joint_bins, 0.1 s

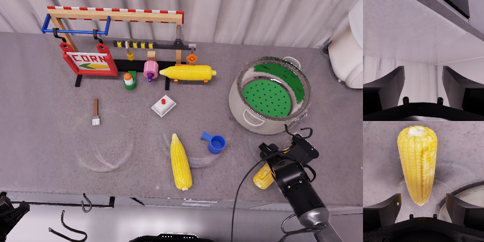R joints 13 84 -55 -28 51 74, 322 -313 72, 37 -31 -87, 72 69 7, 73. L joints 40 33 -36 0 43 1, 159 437 171, 62 53 -58, -64 77 1, 52. Camera 139 0 772, 40 -1 -91, 3 -100 2

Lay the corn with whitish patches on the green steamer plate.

128 128 128 128 128 128 218 128 128 128 128 128 128 155
